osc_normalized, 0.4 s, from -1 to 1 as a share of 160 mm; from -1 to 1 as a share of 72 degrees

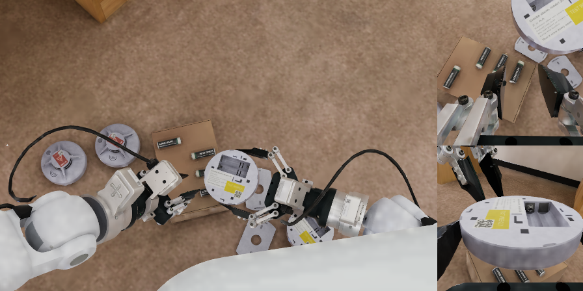R 342 -17 224, 49 86 -16, 87 -47 17, 97. L 340 51 214, 27 -59 -76, -90 -44 2, 35. Camera 102 37 1192, 30 -5 -95, -16 -99 0

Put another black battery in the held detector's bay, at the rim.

[-0.110, -0.185, 0.047, 0.031, 0.048, -0.011, -0.15, 0.037, -0.064, -0.294, 0.040, 0.008, -0.144, 0.38]
